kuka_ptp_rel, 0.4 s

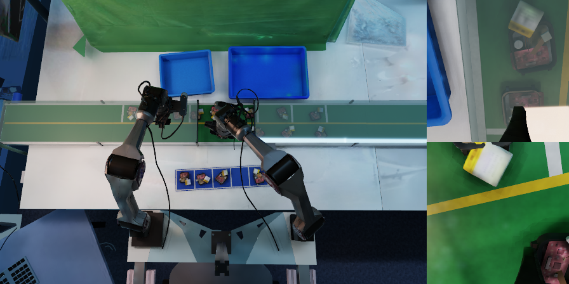R joints 40 124 -101 1 68 53, 341 -3 57, 2 3 -100, -21 -98 -4, 42. L joints -13 113 -90 0 68 80, 399 215 94, 5 0 -100, -100 4 -5, 52. Camera 13 2 1231, 24 3 -97, 2 -100 -2

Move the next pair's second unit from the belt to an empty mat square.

R: PTP_REL {A1 0.09, A2 0.11, A3 -0.16, A4 -0.28, A5 0.32, A6 0.19}
R: GRIP(63.2)
L: GRIP(52.4)
